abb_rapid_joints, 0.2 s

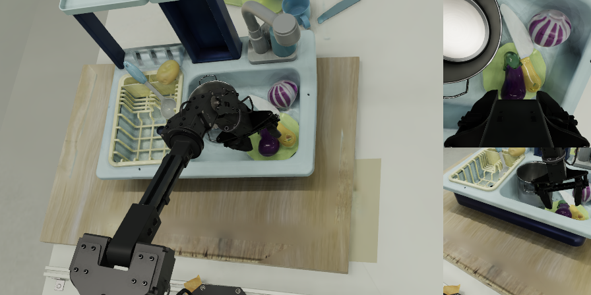R joints -5 4 22 -16 56 -17, 308 -67 91, 12 -25 -96, 32 -90 28, 46. Camera -2 -252 814, 35 30 -88, 11 -95 -28
MoveAbsJ [-5.5,3.5,22.4,-16.0,56.4,-17.3], vmax, fine, tool0;
g_MoveTo 46.0;

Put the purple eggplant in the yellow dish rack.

MoveAbsJ [-5.4,3.9,23.4,-16.9,55.2,-16.9], vmax, fine, tool0;
g_MoveTo 47.0;
